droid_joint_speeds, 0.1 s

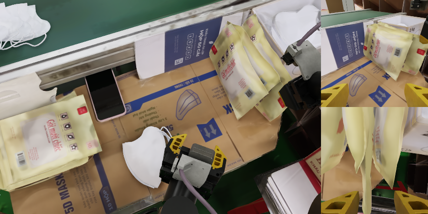R joints -34 96 79 -57 -19 -50, 332 -356 148, 40 13 -91, 32 -95 0, 35. L joints -65 82 26 48 -31 -5, 241 -110 178, 83 -55 -13, -55 -83 -1, 59. Camera 59 7 806, 41 -9 -91, -21 -98 0

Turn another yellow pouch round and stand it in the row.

[0.09, -0.05, -0.12, 0.08, 0.02, 0.10, 0.68, 0.00, 0.00, 0.00, 0.00, 0.00, 0.00, 0.37]
